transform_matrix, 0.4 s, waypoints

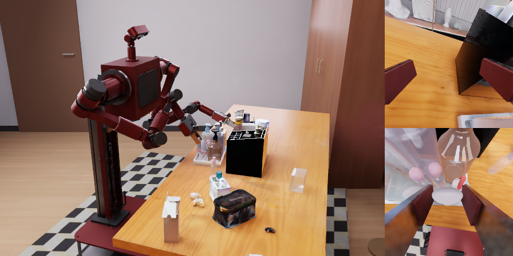R 321 137 127, 57 8 -82, 14 -99 0, 39. L 472 409 141, 93 -3 -37, 8 -95 29, 92. Camera 944 -1679 903, -32 88 -34, 94 34 0
right matrix: 0.807 0.143 0.573 0.321 0.118 -0.990 0.081 0.137 0.579 0.002 -0.815 0.127; gripper: 0.039
left matrix: 0.366 0.085 0.927 0.472 0.301 -0.953 -0.032 0.409 0.881 0.291 -0.374 0.141; gripper: 0.092

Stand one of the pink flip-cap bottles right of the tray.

right matrix: 0.795 0.217 0.567 0.330 0.178 -0.976 0.124 0.048 0.580 0.002 -0.814 0.135; gripper: 0.000
left matrix: 0.365 0.085 0.927 0.472 0.302 -0.953 -0.032 0.409 0.881 0.291 -0.374 0.141
